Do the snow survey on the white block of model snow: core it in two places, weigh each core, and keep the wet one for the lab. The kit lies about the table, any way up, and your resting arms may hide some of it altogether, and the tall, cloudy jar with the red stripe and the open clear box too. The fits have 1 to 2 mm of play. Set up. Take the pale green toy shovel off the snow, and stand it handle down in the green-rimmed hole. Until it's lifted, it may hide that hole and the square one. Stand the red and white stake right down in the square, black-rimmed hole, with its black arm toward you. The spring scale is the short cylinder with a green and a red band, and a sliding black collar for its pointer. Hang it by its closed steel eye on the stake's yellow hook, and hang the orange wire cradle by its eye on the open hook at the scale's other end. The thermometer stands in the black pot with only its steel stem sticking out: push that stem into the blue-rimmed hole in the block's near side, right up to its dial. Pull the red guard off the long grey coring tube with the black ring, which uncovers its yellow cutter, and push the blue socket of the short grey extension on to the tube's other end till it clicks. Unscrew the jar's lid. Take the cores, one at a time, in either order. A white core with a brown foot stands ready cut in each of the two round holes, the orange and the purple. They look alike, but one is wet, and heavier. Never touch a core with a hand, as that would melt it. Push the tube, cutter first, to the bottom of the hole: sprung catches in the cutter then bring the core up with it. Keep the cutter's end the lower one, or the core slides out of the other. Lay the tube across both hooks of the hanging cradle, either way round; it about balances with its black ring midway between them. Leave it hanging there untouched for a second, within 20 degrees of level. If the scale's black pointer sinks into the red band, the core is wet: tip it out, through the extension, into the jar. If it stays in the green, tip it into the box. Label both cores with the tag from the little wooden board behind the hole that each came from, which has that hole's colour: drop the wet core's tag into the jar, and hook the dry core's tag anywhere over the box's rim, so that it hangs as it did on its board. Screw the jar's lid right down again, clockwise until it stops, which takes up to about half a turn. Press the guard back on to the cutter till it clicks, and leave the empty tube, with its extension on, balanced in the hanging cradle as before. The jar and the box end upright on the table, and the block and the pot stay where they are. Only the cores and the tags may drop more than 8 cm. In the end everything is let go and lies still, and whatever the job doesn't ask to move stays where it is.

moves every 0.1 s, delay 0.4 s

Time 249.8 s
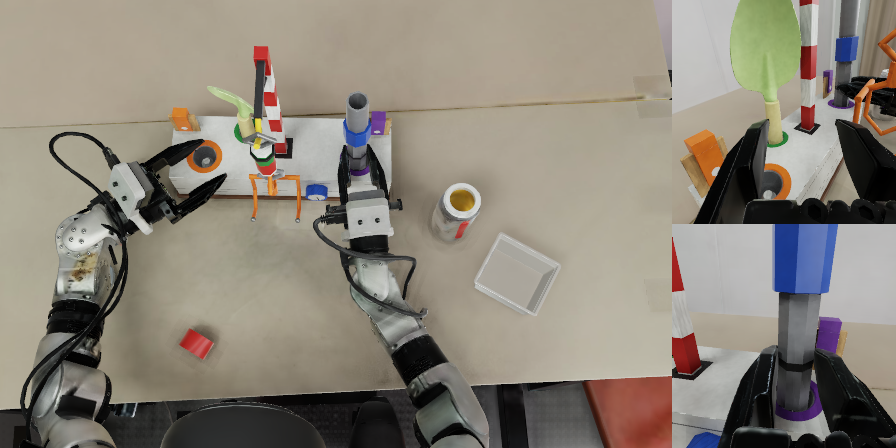C573 R506702341489486598599499510025e531697256 L462696335582495557557506418049e426688263

R498509500
R498509499497499498490
R498509499497499498490
R498509499497499498490
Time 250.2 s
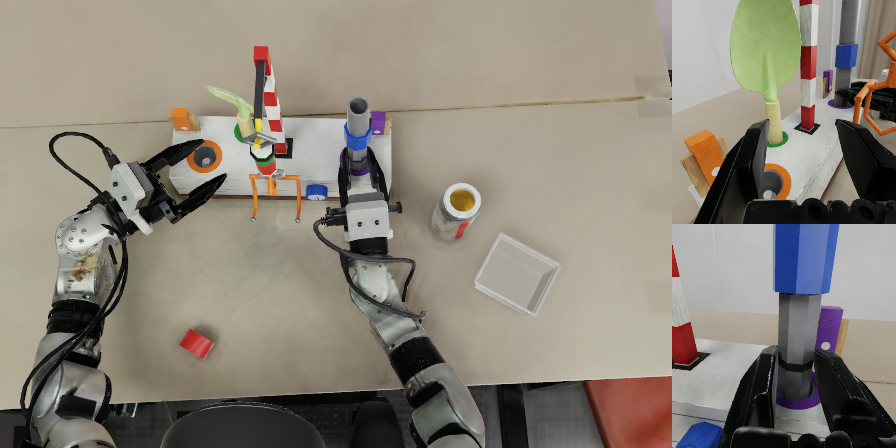C573 R506703341490486599599499510025e531697256 L462696335582495557557506418049e426688263

R498509499497499498490
R498509499497500498490
R498509499497500499490
R498509499497500499490
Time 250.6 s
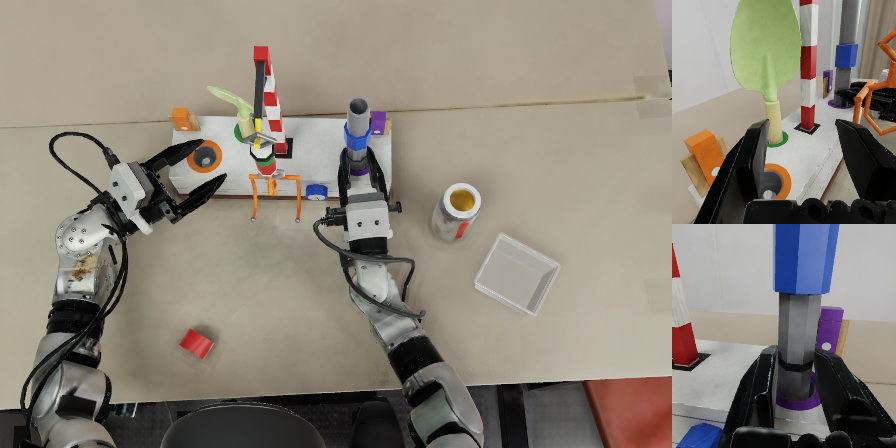C573 R505703341490485598599499510025e530697256 L462696335582495557557506418049e426688263

R498509500497499499490
R498509500496499498490
R498509499496499498490
R498509499496500499490
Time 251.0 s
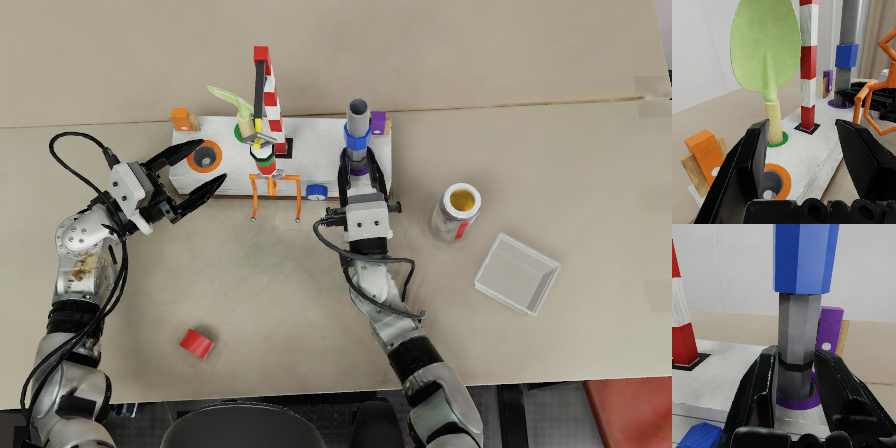C573 R505703341490485598599499510025e530697256 L462696335582495557557506418049e426688263

R499509499497500499490
R499509499497500499490
R499509499497500499490
R499509499497500499490
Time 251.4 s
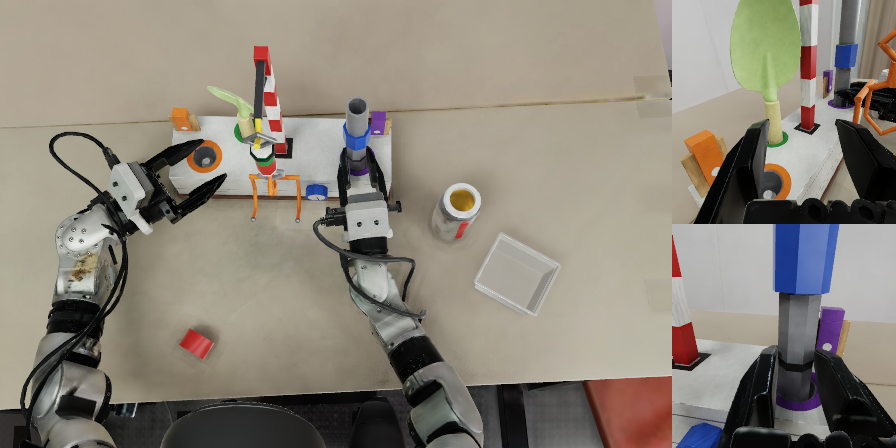C573 R505703341489486598599498511025e530697256 L462696335582495557557506418049e426688263

R499509499497500499490
R498509499497500499490
R498509499496500499490
R498509499496499498490
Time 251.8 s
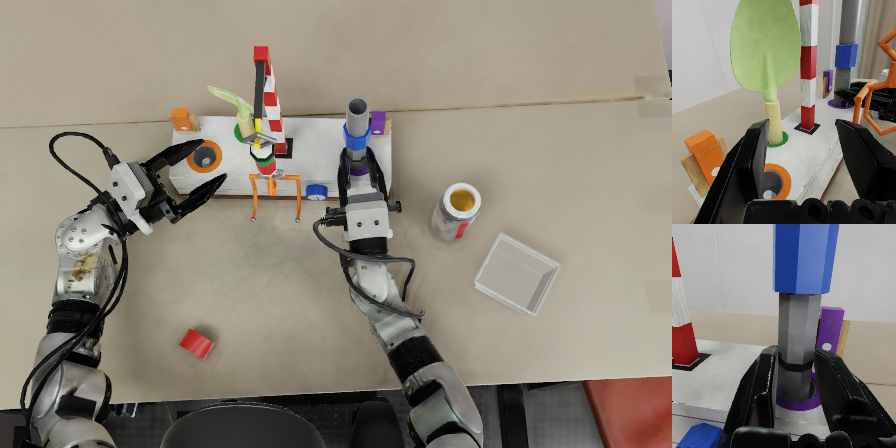C573 R505703341490485598599498510025e530697256 L462696335582495557557506418049e426688263

R498509499496499498490
R499509499497499499490
R499509499497500499490
R499509499497500499490
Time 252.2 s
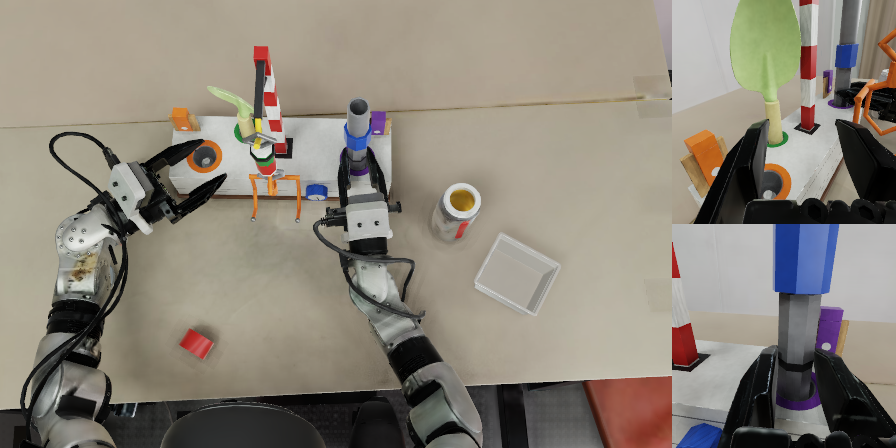C573 R505703341490485598599499510025e530697256 L462696335582495557557506418049e426688263

R499509499497500499490
R498509499497500499490
R498509499496500499490
R498509499496500499490
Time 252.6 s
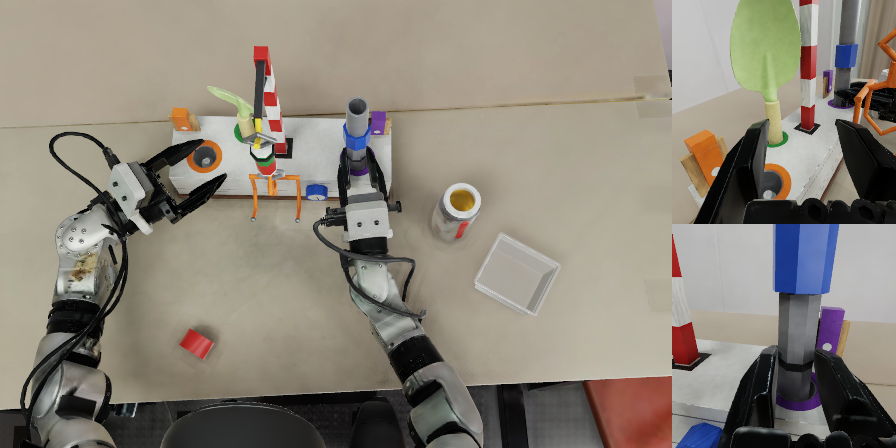C573 R505703341489485598599498511025e530697256 L462696335582495557557506418049e426688263

R498509499496499498490
R499509499497499499490
R499509499497499499490
R499509499497500499490
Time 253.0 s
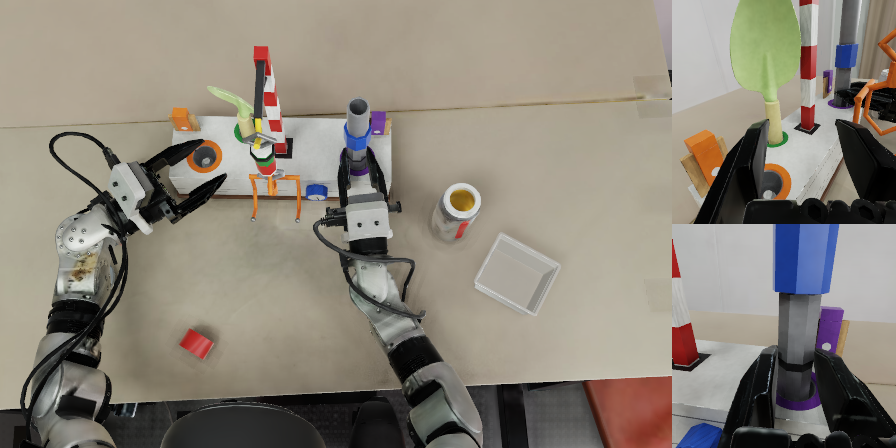C573 R505703341490485598599499510025e530697256 L462696335582495557557506418049e426688263

R499509499497500499490
R499509499497500499490
R498500500497500498490
R498492501497500497490
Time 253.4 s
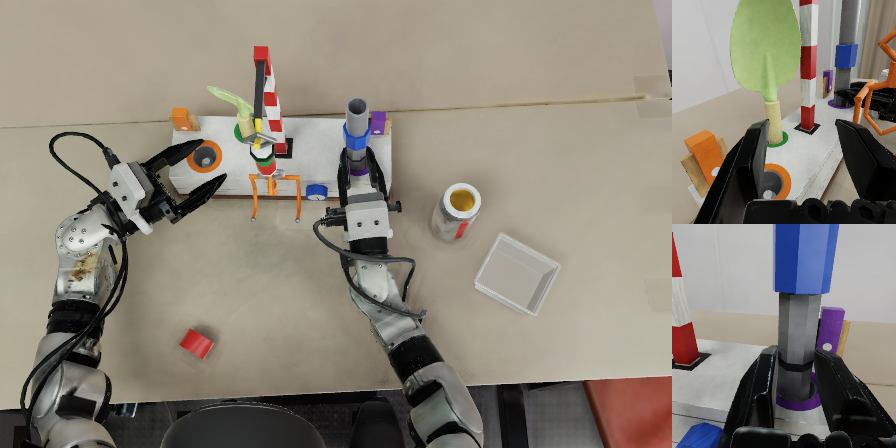C573 R505703341489485598599498511025e530697256 L462696335582495557557506418049e426688263

R497481500498500498490
R498471500
R498467500
R499467500
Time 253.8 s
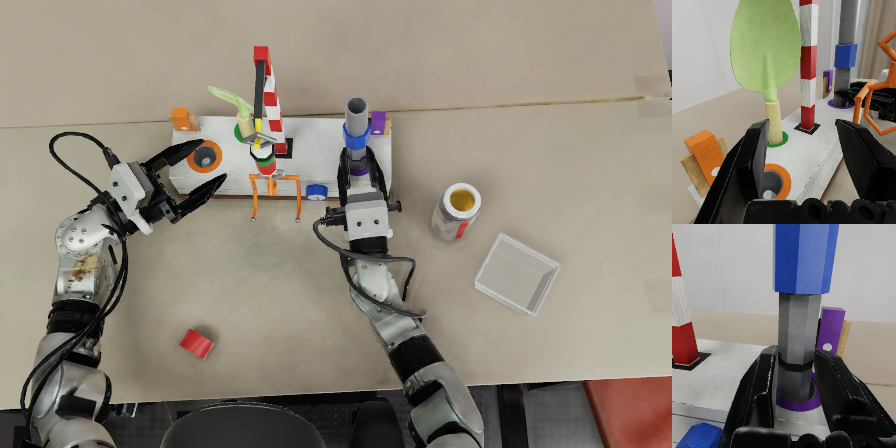C573 R505703341489488599599496511025e531697256 L462696335582495557557506418049e426688263

R499465500
R499464500
R499465500
R499465500
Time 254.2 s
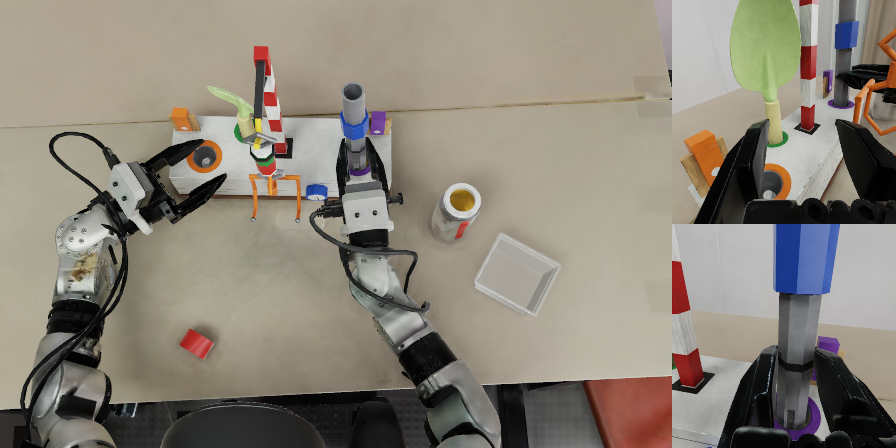C573 R505693341489488599599495511025e536695257 L462696335582495557557506418049e426688263

R500476500
R500488500
R502496501
R502496501
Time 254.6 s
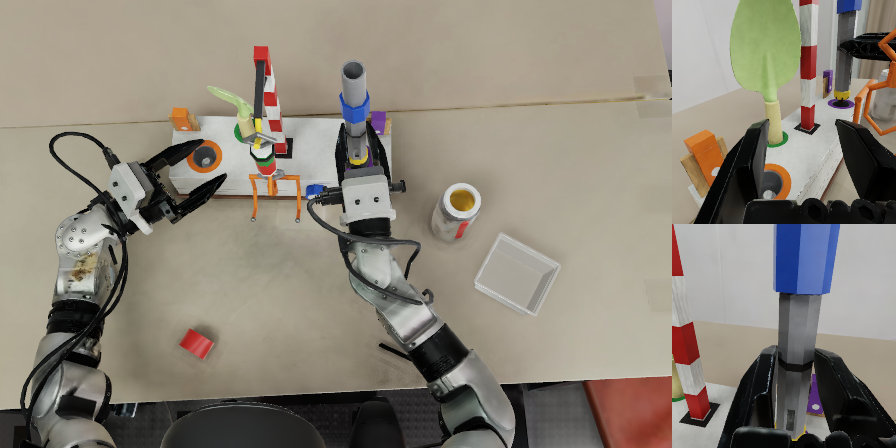C573 R505682341489488599599495511025e538693258 L462696335582495557557506418049e426688263

R502496501
R501496501
R501496501
R501496501
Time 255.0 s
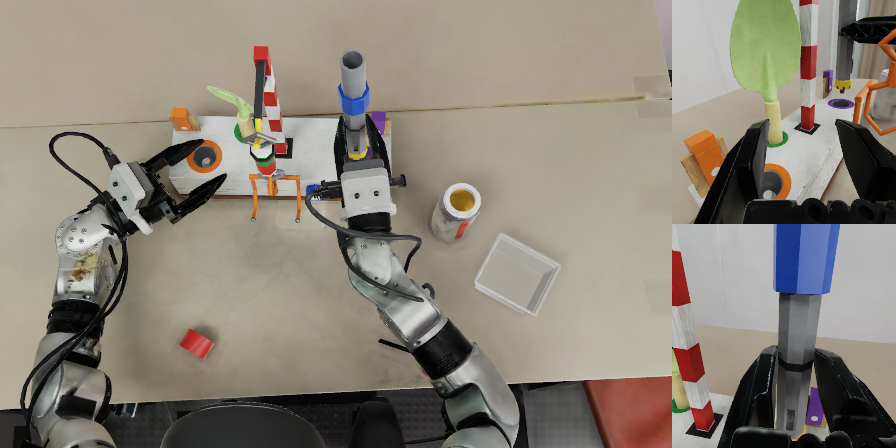C573 R504680341489488599599496511025e539692260 L462696335582495557557506418049e426688263

R501496501
R501496501
R501497501
R501498500
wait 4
R503490498502496495490 L485499495499498499500
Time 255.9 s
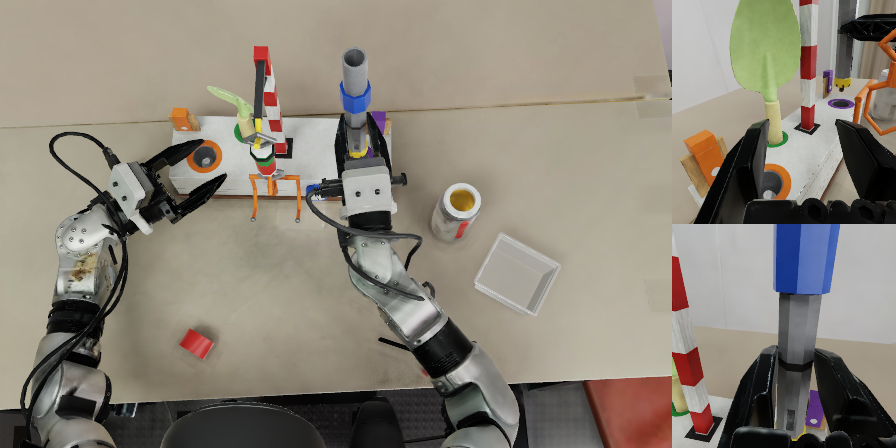C573 R505679341489488599599496511025e540691260 L462696335582495557557506418049e426688262

R505481496504493490490 L471498491497496498500
R505478495504492489490 L466497489497495498500
R502476494504490490490 L465496489497495497500
R503475493504490489490 L463495488497496497500
R505477494505491489490 L464496490497495497500
R504477494505491489490 L463496490497495497500
R504477494505491488490 L461497489497495498500
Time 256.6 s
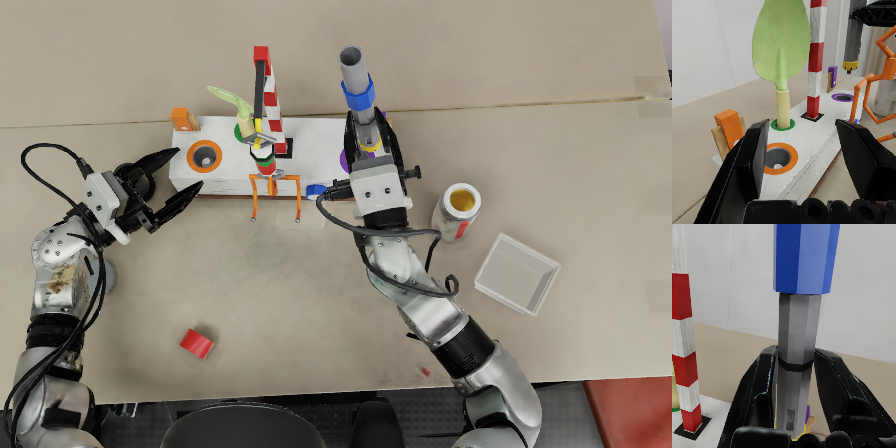C573 R506673340480486597597485517025e545687260 L453696331580496560560504420049e422688258

R505476494505492489490 L461497489497494498500
R504476492505491487490 L474499493498495498500
R505474491505490485490 L487499497499497499500
R505472489506490482490 L494499500
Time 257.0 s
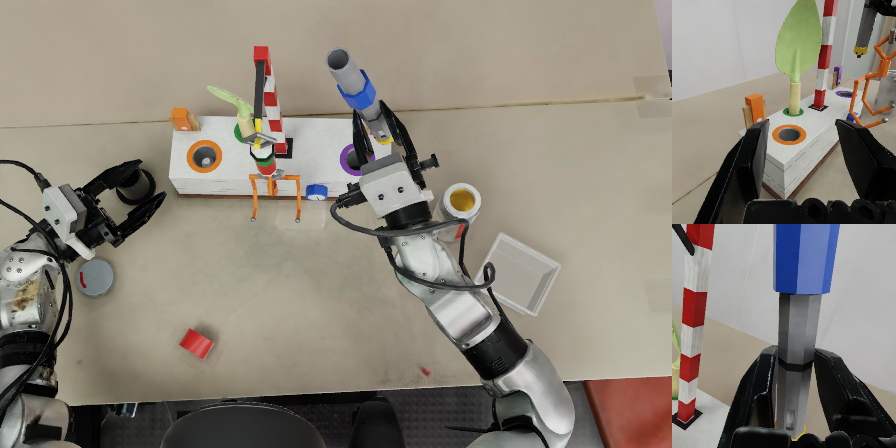C573 R508666338467485593591469527025e551681259 L442695327577496563563499423049e417686254

R504473488506490482490 L494501500
R503476488506491481490 L495501500
R503478487506492481490 L495501500
R501481487506493480490 L495501500
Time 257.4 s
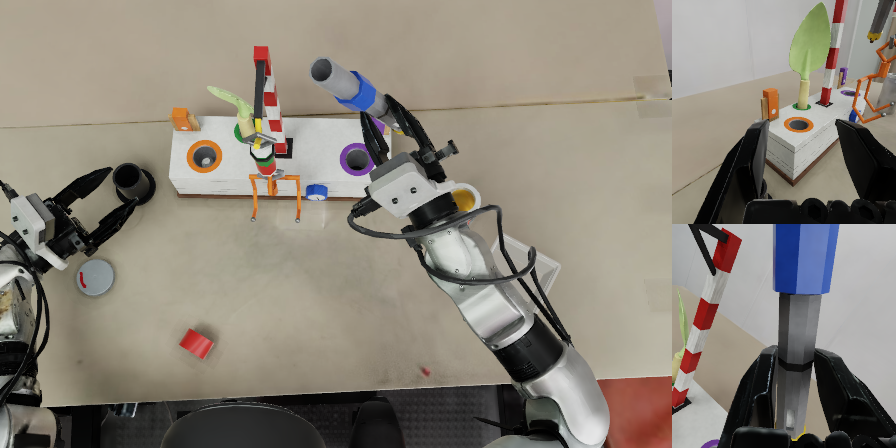C573 R509658335453487588580452536025e557674257 L435694325575496566566497425049e415685252

R501484487507494479490 L495501500
R499488486506495478490 L495501499
R498491486506497478490 L495501499
R496496485506499478490 L495501499
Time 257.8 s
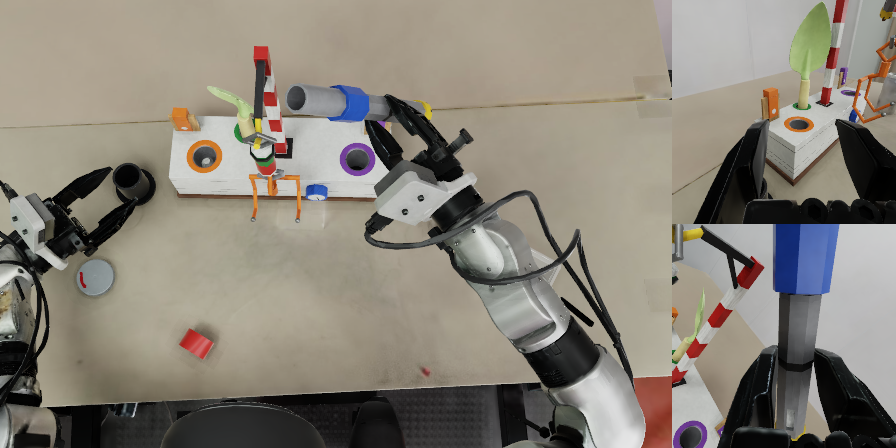C573 R509651329440495580561433541025e561665255 L435694325575496566566497425049e415685252

R495501486505501478490 L495501499
R493509487504503478490 L495501500
R492513489503504480490 L495501500
R492519491502506482490 L495501500
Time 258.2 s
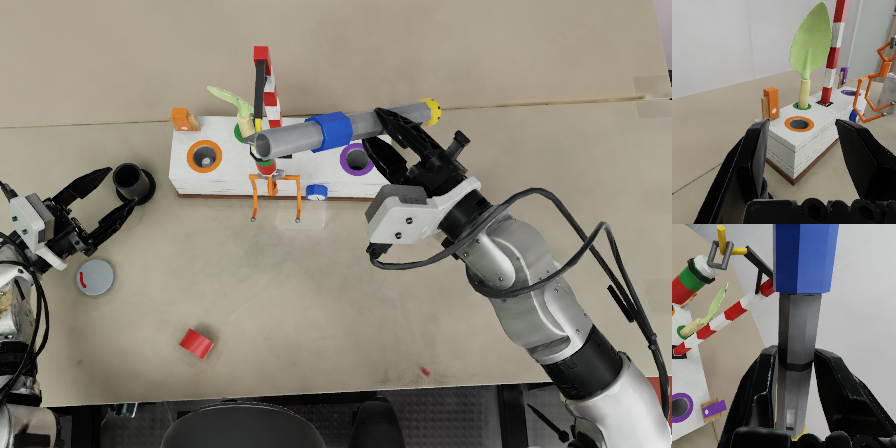C573 R506647323434506575537416540025e563657253 L435694325575496566566497425049e415685252

R493521493502508484490 L496501499
R496519497502508488490 L496501499
R500516501501508492490 L496501499
R503513504501508495490 L495501500
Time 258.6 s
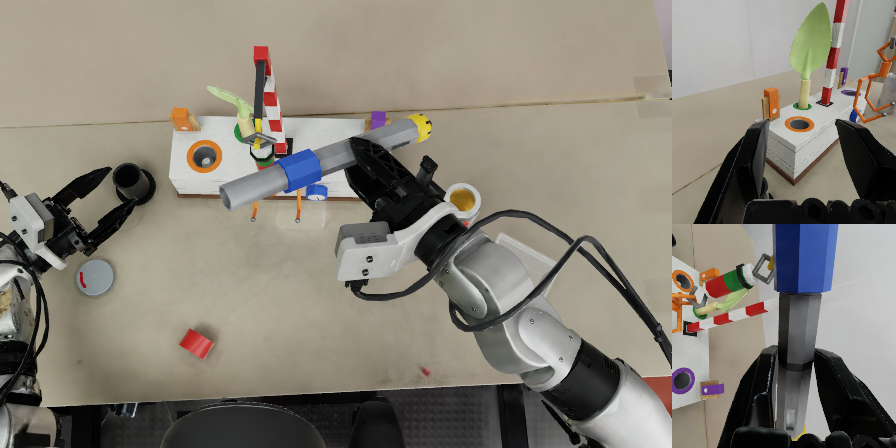C573 R500650316437520575512407535025e563652252 L435694325575496566566497425049e415685252

R502512504501507495490 L495501500
R500513504501507495490 L495501500
R500513504502507495490 L495501500
R500514504502508496490 L495501500
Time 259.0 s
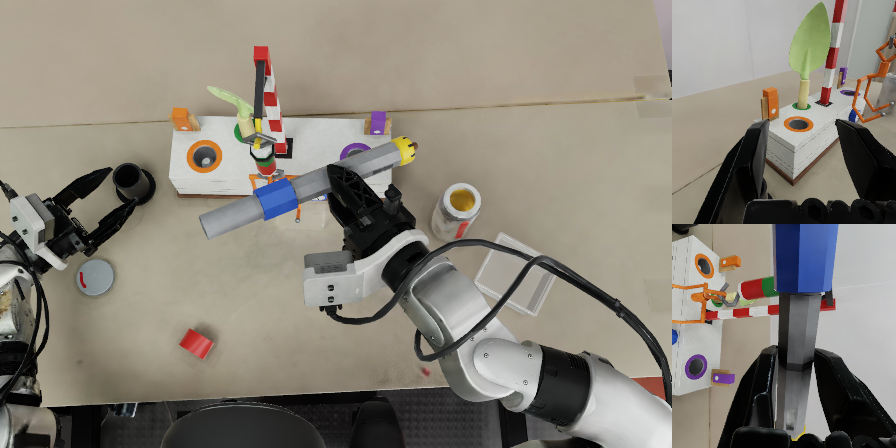C573 R496655313442526577502406533025e561651256 L435694325575496566566497425049e415685252

R501513505502508496490 L495501500
R500513505501508497490 L495501500
R499516503500508497490e483470513 L495501500
R498528499497507496490 L495501500
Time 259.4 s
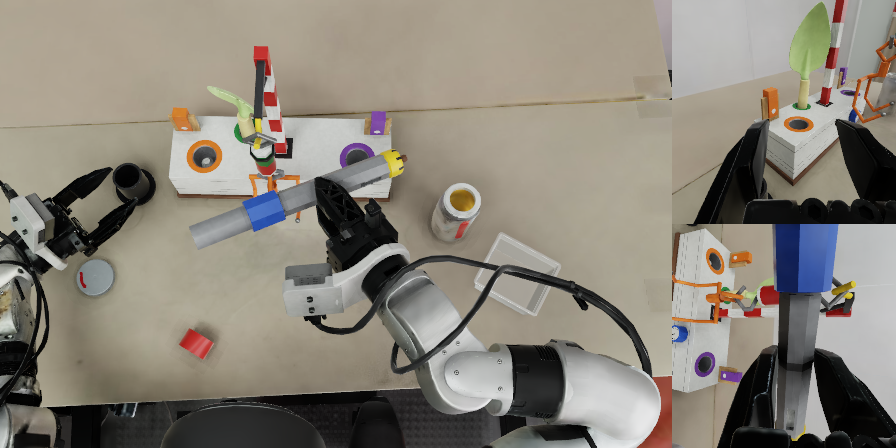C573 R494660311447529579497405532025e558651261 L435694325575496566566497425049e415685252

R499534500495508495490 L495501500
R499529502497508495490 L495501500
R496522503500508496490 L495501500
R497519505502510498490 L495501500
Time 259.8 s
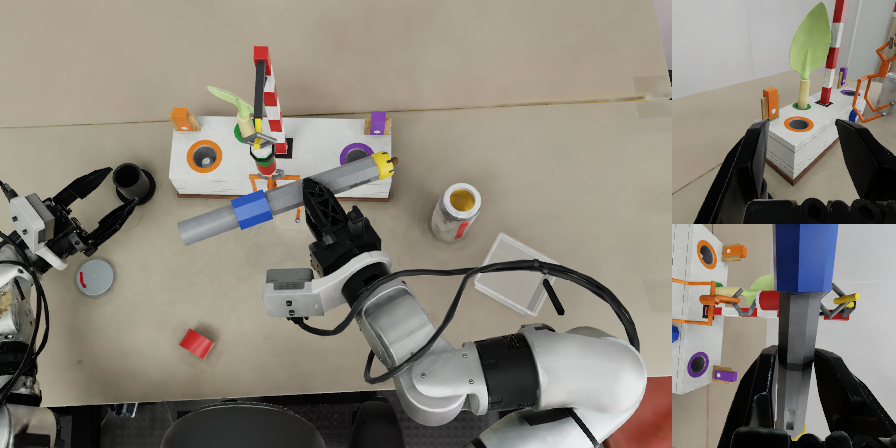C573 R491662311451526583496404528025e553646267 L435694325575496566566497425049e415685252

R497521507502510498490 L495501500
R497528507500512497490 L495501500
R494533506499511497490 L495501500
R498525506498509497490 L496501500
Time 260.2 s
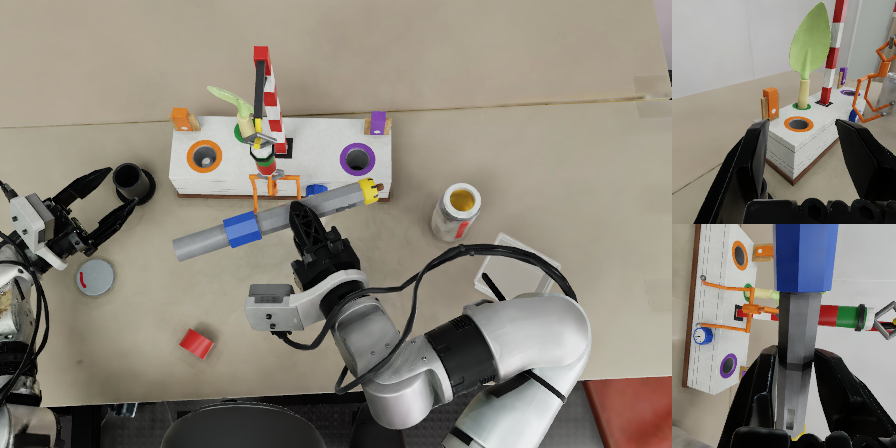C573 R486673309457531584493405531025e541651276 L435694325575496566566497425049e415685252

R500521507499508498490e485501504 L496501500
R498519507500507499490e485497503 L496500500
R494522505500507499490 L496501500
R497520505500507499490 L496500500
